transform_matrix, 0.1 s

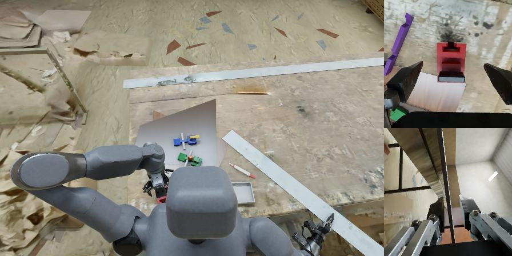R 140 -720 4, 69 -72 0, 0 0 100, 26. L 206 155 135, -15 -4 -99, -30 95 1, 88. Camera -113 31 1141, 57 -2 -82, 0 -100 2
right matrix: 0.723 -0.002 0.691 0.140 0.691 -0.003 -0.723 -0.720 0.004 1.000 -0.001 0.004; gripper: 0.026
left matrix: -0.942 -0.299 -0.153 0.206 -0.296 0.954 -0.040 0.155 0.158 0.007 -0.987 0.135; gripper: 0.088

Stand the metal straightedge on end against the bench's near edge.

right matrix: 0.716 0.002 0.698 0.142 0.698 0.002 -0.716 -0.719 -0.003 1.000 0.000 0.004; gripper: 0.000
left matrix: -0.942 -0.298 -0.154 0.206 -0.296 0.955 -0.039 0.155 0.158 0.008 -0.987 0.135
